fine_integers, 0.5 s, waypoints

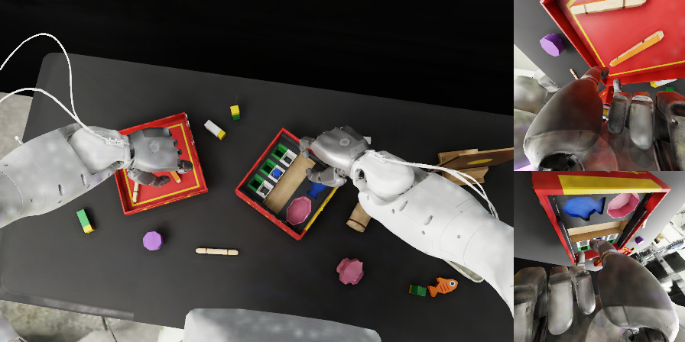R 471 -24 94, -9 32 -94, -94 -35 -3, 22, tips -48 -79 195, -44 -107 194, -26 -77 96, -8 -80 90, 10 -87 79. L 397 255 75, -9 -10 -99, 70 -71 0, 20, tips -45 81 192, -44 108 192, -25 79 99, -6 81 93, 14 87 84. Camera 257 46 1030, 19 3 -98, 18 -98 0
47148,-2433,9417,-23896,16535,3795,2197,-4752,-7888,19460,-4387,-10728,19436,-2646,-7708,9564,-836,-8022,9019,980,-8656,7912,39719,25462,7494,28518,11699,-1871,2006,-4496,8088,19183,-4385,10845,19218,-2468,7923,9858,-553,8108,9315,1381,8682,8357

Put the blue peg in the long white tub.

44345,3619,8452,-22450,16245,6083,2399,-4708,-7976,19422,-4385,-10722,19434,-2647,-7710,9561,-832,-8015,9027,979,-8656,7912,39704,25460,7476,28524,11691,-1878,2188,-4494,8099,19179,-4367,10793,19196,-2468,7923,9858,-554,8109,9313,1380,8682,8356
